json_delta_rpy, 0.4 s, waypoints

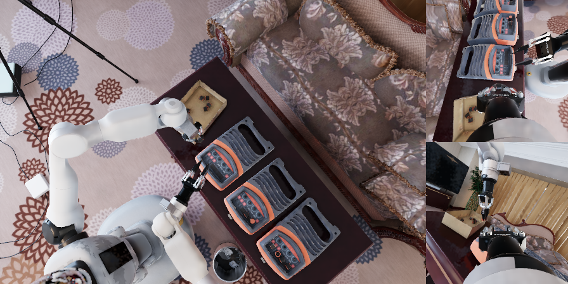R 558 131 170, 90 43 -8, 42 -78 46, 39. L 604 232 143, 16 -29 -94, -98 -16 -12, 19. Camera 500 -24 1447, 11 16 -98, 84 -55 0

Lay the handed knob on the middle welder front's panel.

{"right": {"position": {"x": 1.6, "y": 7.4, "z": 1.2}, "rotation": {"roll": 0.1, "pitch": -0.4, "yaw": -0.4}, "grip": 0.39}, "left": {"position": {"x": -10.1, "y": -68.5, "z": 23.5}, "rotation": {"roll": -10.3, "pitch": 3.2, "yaw": 18.2}, "grip": 0.07}}
